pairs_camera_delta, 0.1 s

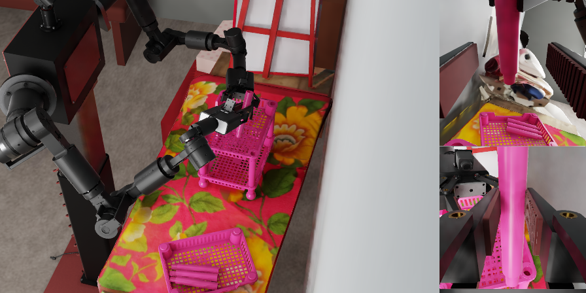R 80 -124 2137, 46 -26 85, 86 37 -35, 21. L 69 -109 2197, -1 66 -75, -97 -17 -15, 62. Camera 1961, 0 -68 -74

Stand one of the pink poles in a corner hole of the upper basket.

R: position x=+1 y=+3 z=+1 rotation rx=-0.2 ry=-0.2 rz=+0.3 grip=-21 | L: position x=+2 y=+8 z=-6 rotation rx=+0.3 ry=-0.2 rz=+0.1 grip=-14
